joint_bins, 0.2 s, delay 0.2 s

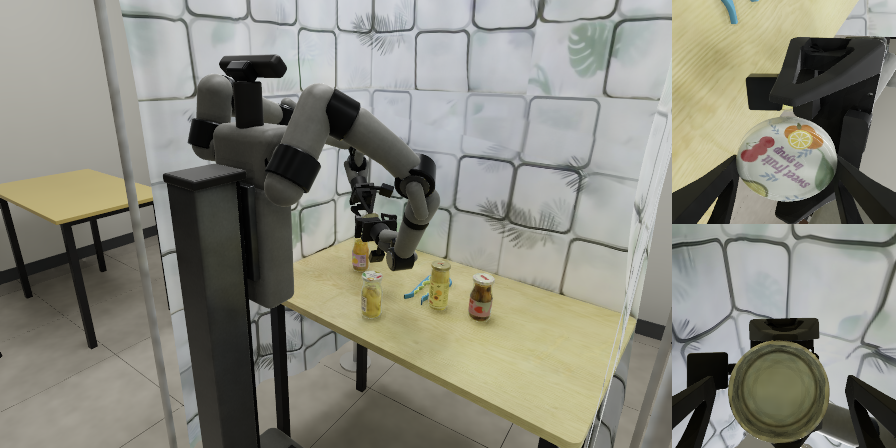R joints -54 29 -110 -70 -115 70 -1, 431 -6 228, 57 81 15, -82 57 1, 84. L joints -73 6 -79 -40 61 66 -77, 434 4 232, -45 -63 -63, -37 -51 78, 59. Camera -630 -764 681, 72 61 -34, 65 -76 0

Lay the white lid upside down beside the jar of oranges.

128 127 128 129 127 128 129 196 128 128 128 128 128 128 128 51
